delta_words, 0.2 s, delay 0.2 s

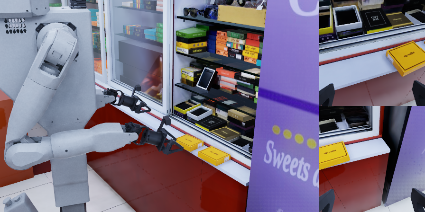R 77 688 1408, 89 37 26, 27 2 -96, 89. L -69 691 1870, 89 38 24, 27 -2 -96, 89. Base. Camera 883, 0 34 94, 100 0 0

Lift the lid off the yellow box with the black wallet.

B510483514
